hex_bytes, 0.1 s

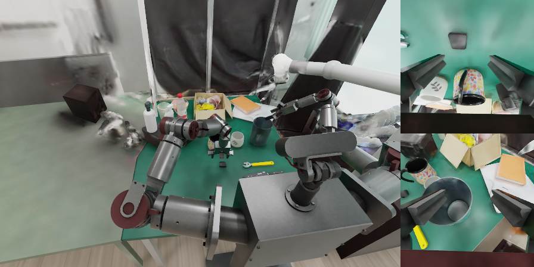R 445 797 1007, -57 71 42, 59 0 81, 81. L 111 935 765, -1 94 33, -100 -1 1, 79. Camera 1004, -1 69 72, 100 1 0

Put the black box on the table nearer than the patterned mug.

80080080080080080001176B90667B8048007F708D
